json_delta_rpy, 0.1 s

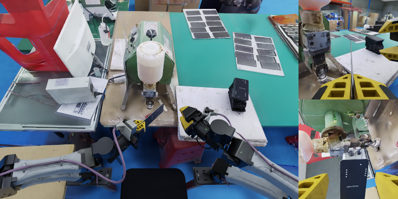R 201 -118 274, 78 58 -24, -16 -19 -97, 57. L 161 51 267, 72 -70 3, -70 -71 8, 2. Camera -115 40 868, 55 -3 -84, -1 -100 2

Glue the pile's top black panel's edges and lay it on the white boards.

{"right": {"position": {"x": -7.7, "y": 9.9, "z": -4.3}, "rotation": {"roll": 1.3, "pitch": -1.0, "yaw": 1.8}, "grip": 0.59}, "left": {"rotation": {"roll": -8.3, "pitch": 7.7, "yaw": -0.6}, "grip": 0.00}}
